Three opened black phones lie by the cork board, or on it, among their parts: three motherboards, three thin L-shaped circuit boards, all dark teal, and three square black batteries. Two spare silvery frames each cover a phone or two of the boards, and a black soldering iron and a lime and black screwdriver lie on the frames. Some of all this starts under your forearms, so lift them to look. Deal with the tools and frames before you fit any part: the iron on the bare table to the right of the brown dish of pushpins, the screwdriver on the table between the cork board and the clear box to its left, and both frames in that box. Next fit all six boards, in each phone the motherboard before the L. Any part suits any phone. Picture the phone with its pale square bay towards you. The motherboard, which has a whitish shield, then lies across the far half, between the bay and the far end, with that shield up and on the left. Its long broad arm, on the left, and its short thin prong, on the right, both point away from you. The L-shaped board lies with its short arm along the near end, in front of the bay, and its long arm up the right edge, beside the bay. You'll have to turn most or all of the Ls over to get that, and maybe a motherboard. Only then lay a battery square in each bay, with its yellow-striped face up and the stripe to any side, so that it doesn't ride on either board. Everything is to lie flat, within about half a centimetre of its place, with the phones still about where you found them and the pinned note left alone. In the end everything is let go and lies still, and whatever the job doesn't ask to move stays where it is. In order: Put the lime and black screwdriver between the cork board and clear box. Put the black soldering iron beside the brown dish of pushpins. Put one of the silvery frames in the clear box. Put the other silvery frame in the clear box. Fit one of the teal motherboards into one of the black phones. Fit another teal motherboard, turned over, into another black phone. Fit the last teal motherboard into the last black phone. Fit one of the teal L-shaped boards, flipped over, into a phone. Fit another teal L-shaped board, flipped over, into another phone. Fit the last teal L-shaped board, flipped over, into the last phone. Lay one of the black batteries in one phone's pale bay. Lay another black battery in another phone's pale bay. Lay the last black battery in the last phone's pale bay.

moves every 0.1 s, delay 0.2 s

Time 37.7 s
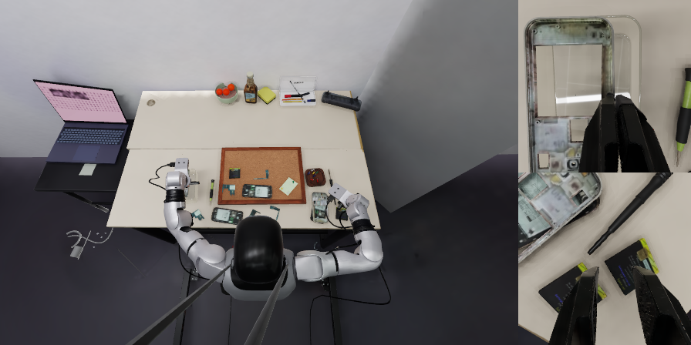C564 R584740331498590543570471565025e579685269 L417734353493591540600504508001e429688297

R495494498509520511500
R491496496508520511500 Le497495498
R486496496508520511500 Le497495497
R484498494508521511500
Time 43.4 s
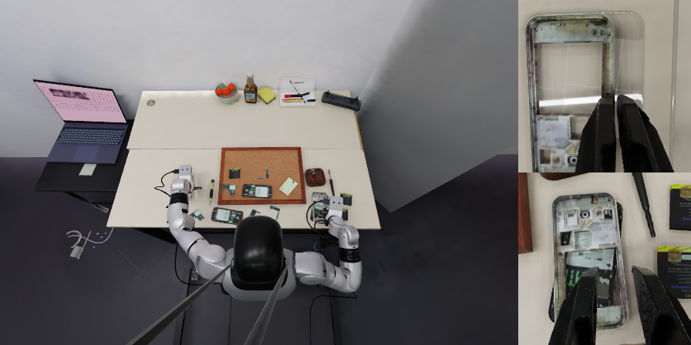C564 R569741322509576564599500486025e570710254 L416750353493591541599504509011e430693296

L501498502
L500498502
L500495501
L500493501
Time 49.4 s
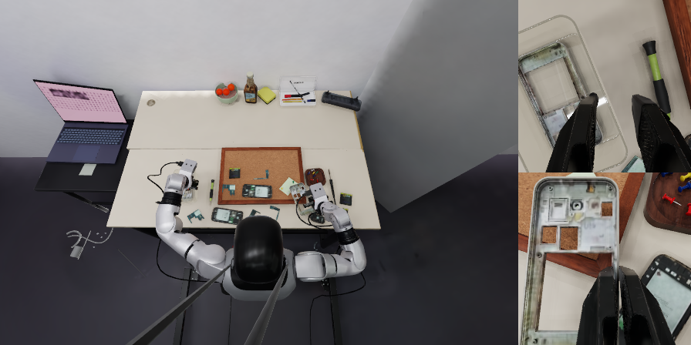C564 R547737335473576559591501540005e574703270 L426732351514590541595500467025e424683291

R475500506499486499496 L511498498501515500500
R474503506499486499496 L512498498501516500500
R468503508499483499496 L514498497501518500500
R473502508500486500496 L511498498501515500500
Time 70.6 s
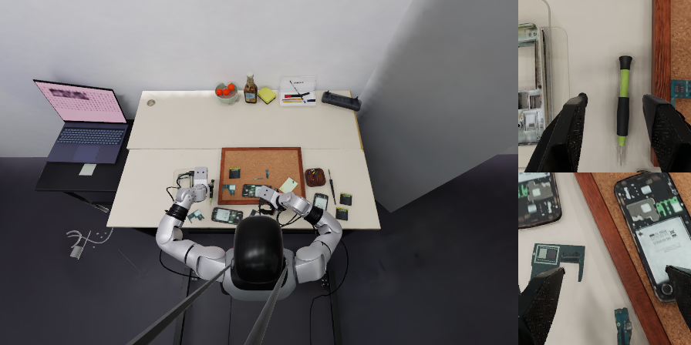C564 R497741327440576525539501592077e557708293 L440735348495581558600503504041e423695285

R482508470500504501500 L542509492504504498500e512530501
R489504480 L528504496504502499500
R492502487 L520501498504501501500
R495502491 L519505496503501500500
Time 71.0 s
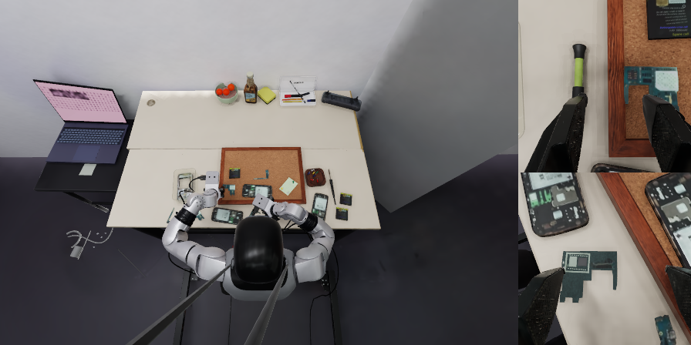C564 R492743320440575527543501590077e553714290 L451738346500580560600500500041e425701285

R494503488499500500500 L524508495502502499500
R495503489e500500500 L520507495502502500500
R495502491e503497502 L517506496e511517499
R495502491 L512505496502502500500e510516498
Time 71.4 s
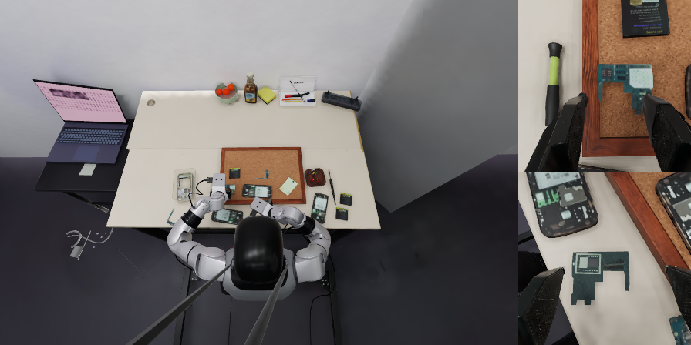C564 R491743319442576530545499589077e551716289 L458739344501578562600499499041e427705285

R493501492 L510504497
R496501494 L506501499
R496501494 L510502498
R497501495e505493504 L510504497
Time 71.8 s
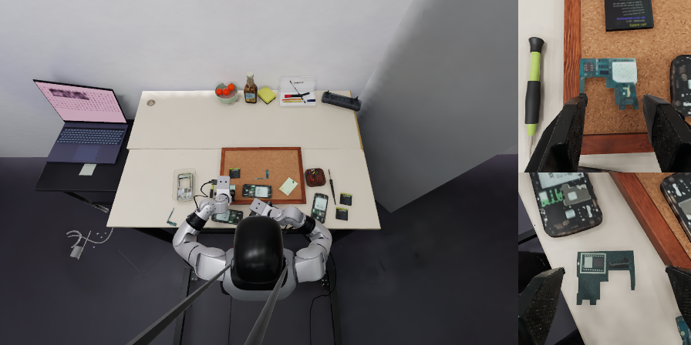C564 R491743318442576529545500590077e553715290 L461740343502577563600499498041e430709285

R497501495e506492505 L511504497501502500500
R497501495 L508503498
R496500496 L506502498e506508498
L505502498e506508498
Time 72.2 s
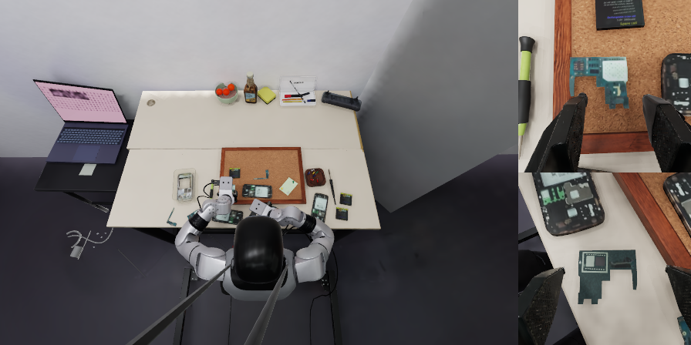C564 R490743317441575528543500590077e553714290 L463741343502577564600500497041e431710285

L503501499
hold
L502502499
L502502499
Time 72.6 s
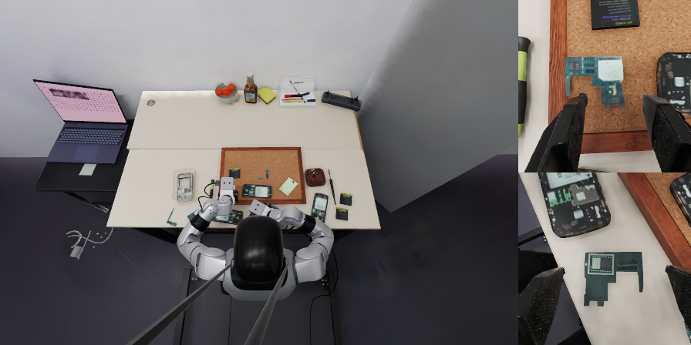C564 R490744316441576528543501590077e553714290 L464741343502577564600500497041e432712285

L502501499
hold
hold
hold
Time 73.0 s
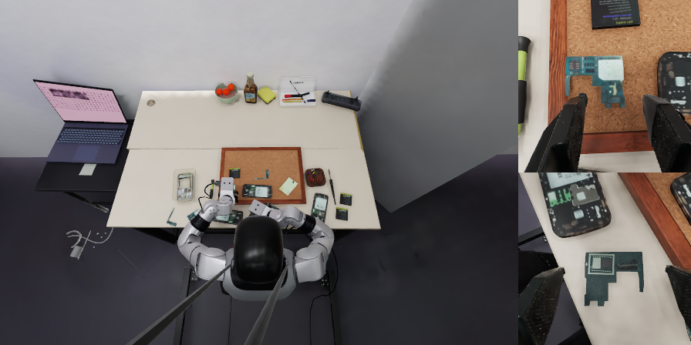C564 R490744317441576528543501590077e553713291 L464741343503577564600500496041e433712284

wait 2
L500505501
L499508502
L498515504500498500500
L496519505
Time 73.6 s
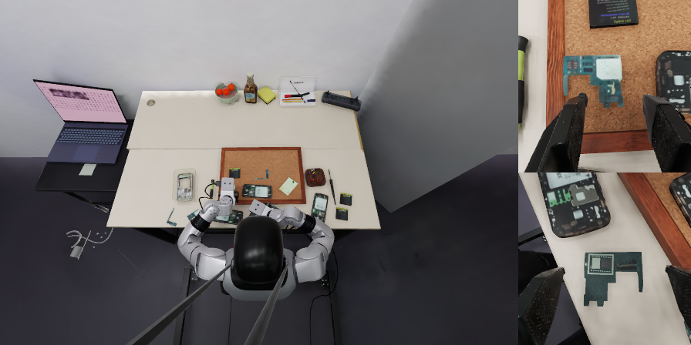C564 R490744317441576528543501590077e553713291 L464743343503577564600500496041e433713284

L497519504
L496515503
L498510502
L498507502
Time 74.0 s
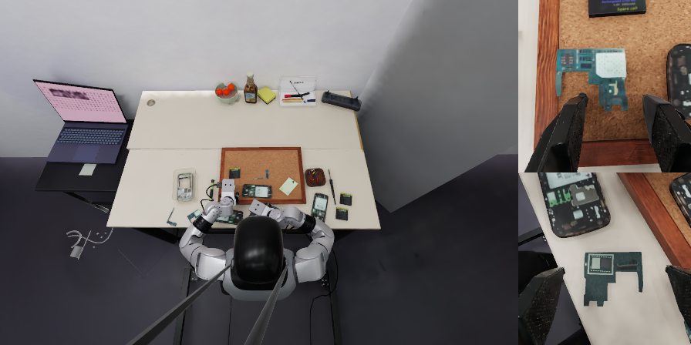C564 R490744317441576528543501590077e553713291 L464748344502577564600500497041e434714283

L498504501
L498503500
L499503499499499500494
L499503499499499500494
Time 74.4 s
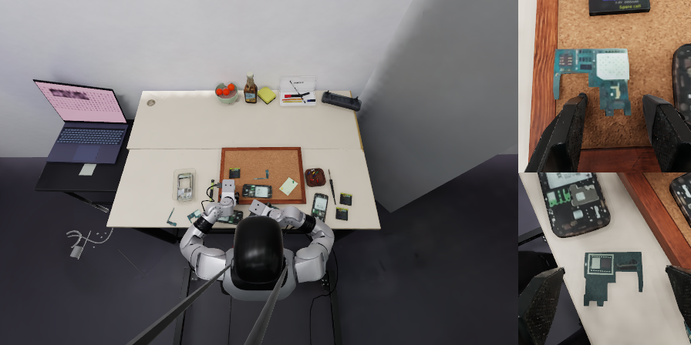C564 R490744317441576528543501590077e553713291 L464749344502576565600500497041e434715283

L499503499499499500488
L499503498499500500488
L500503498498500500488
L501503498498501500488
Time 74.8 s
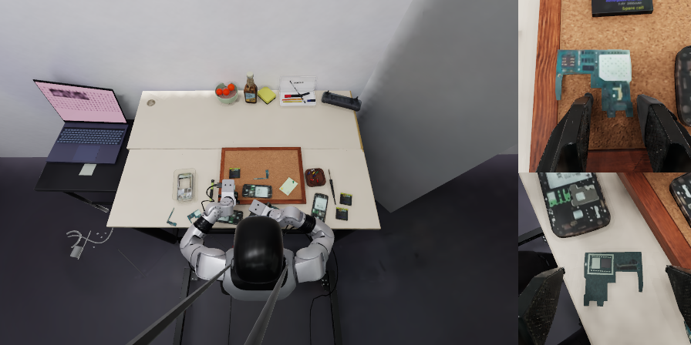C564 R490744317441576528543501590077e553713291 L463749345501576565600500499028e434715283

L500503498499501500488
L500503498499500500488
L500502498499500500494
L500502498499500500494
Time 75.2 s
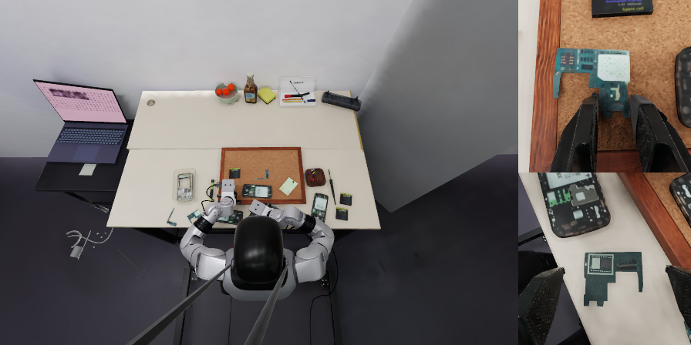C564 R490744317441576528543501590077e553713291 L464749345501576565600499498022e434715283

L500500498499500501494
L500497498499500500504
L500489498
L501480499
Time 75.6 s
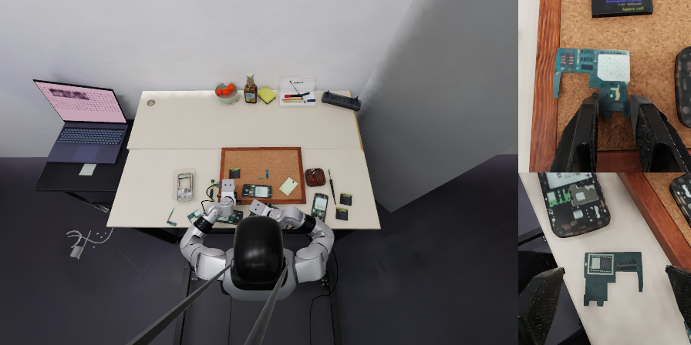C564 R490744317441576528543501590077e553713291 L464749345501576565600499499022e434714283

L501475501
L501471505503500499500
L500478506503500499500e502499506
L500485505503500500500e503501503
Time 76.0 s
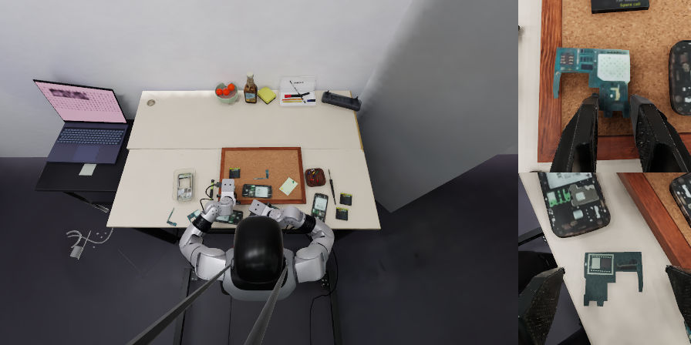C564 R490744317441576528543501590077e553713291 L464744343502578562600500497022e434714284

L500489506503499499500
L498492505503499500500
L500492505503499499500
L500492505503499499500
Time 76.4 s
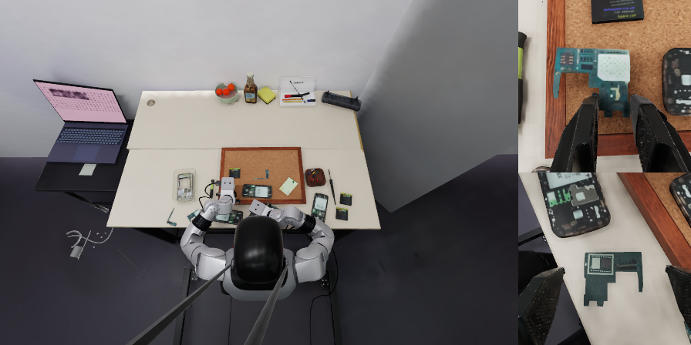C564 R490744317441576528543501590077e553713291 L464743343502578562600500497022e434714285

L500493504
L501494503
L500496502
L500498501
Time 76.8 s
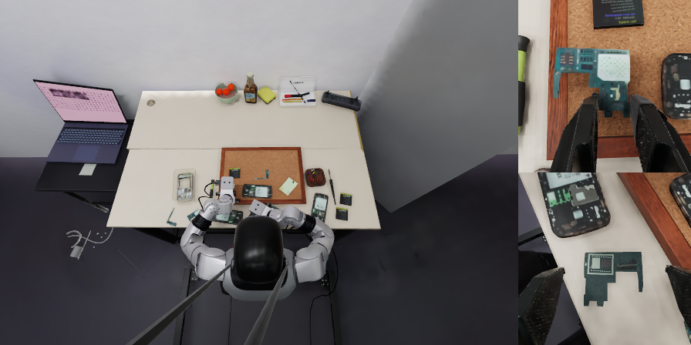C564 R490744317441576528543501590077e553713291 L464741344502577564600500498022e434713285

hold
hold
L501500500500503500506
L502500500500505500500
L504500500500512500500
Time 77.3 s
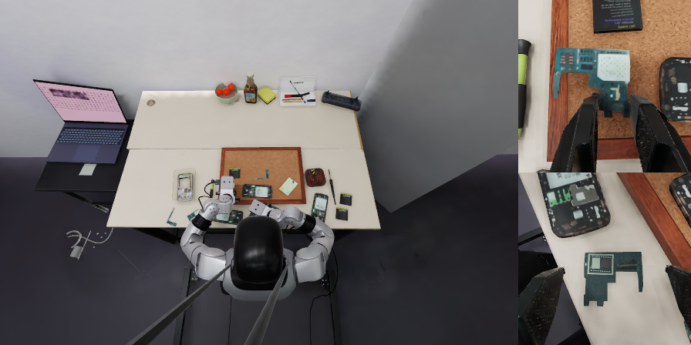C564 R490744317441576528543501590077e553713291 L464741344502577564600499498022e434713285

L506500500500516501500
L506500500500520502500
L507501499499521501500
L505503499499522501500
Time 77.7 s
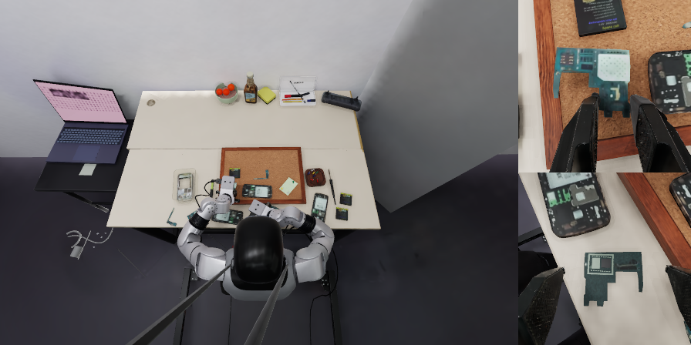C564 R490744317441576528543501590077e553713291 L466740344515576563598498480022e432710285

L505503499499522501500
L505503499499522502500
L505503499499522502500
L504503499499522502500
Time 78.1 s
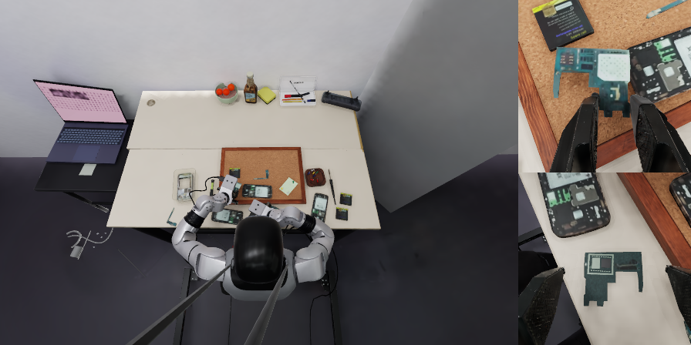C564 R490744317441576528543501590077e553713291 L470740344532576556588497454022e428705286

L503503500499521502500
L504503500500521501500
L504504500500521501500
L503505501500521501500
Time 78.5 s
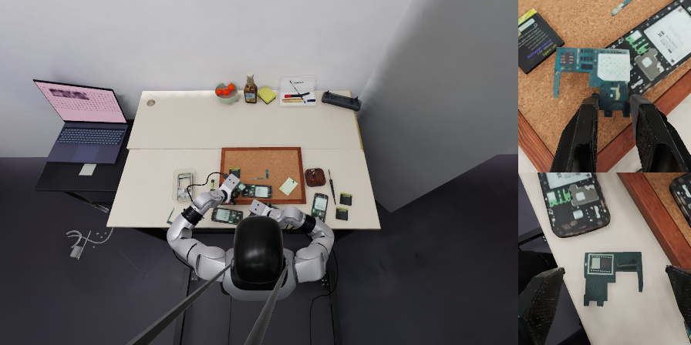C564 R490744317441576528543501590077e553713291 L473740343546577545572497431022e427700289

L503505502500521501500
L502505502500521502500
L501505502501522502500
L502505502501522502500
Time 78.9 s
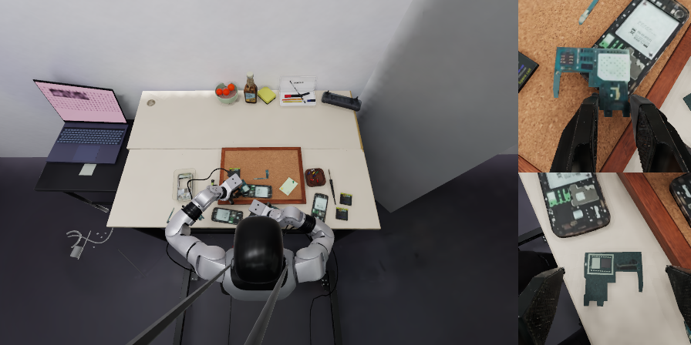C564 R490744317441576528543501590077e553713291 L476740342558576530551496414022e427697291

L503505501500522501500
L504504501500522501500
L502504501500522501500
L502505501501521502500
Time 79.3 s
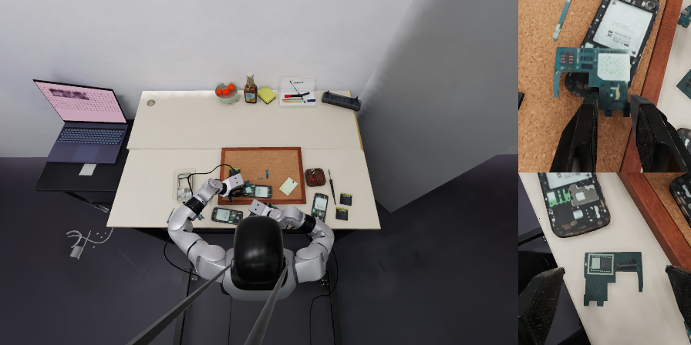C564 R490744317441576528543501590077e553713291 L479741342565575511522496403022e431695296

L501505502501519502500
L500504502501514502500
L499503502500510501500
L497502502500505501500
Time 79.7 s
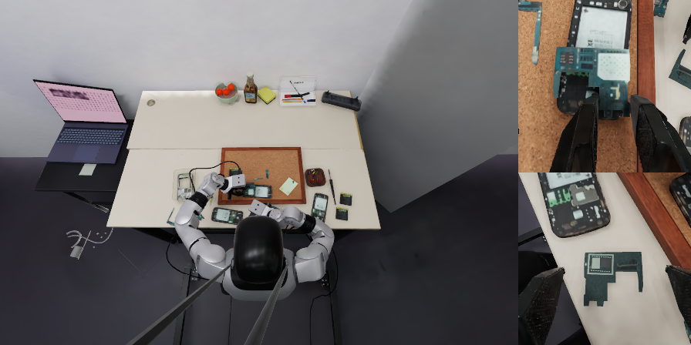C564 R490744317441576528543501590077e553713291 L481742342566575498501497400022e435696299

L497501502
L497500502
L498500502
L498500502
